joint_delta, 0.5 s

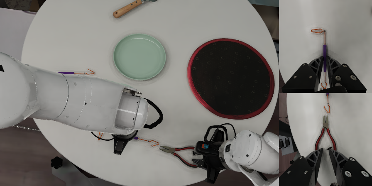R joints -104 -25 72 -119 2 39 51, 270 -213 17, 10 32 -94, 95 -30 0, 23. L joints -9 -88 51 -91 108 -34 19, 341 1 15, 0 0 -100, 97 -25 0, 7. Camera 148 0 865, 36 -5 -93, -2 -100 5

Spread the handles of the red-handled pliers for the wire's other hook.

R502496495504496496498529 L493490510498520513514493
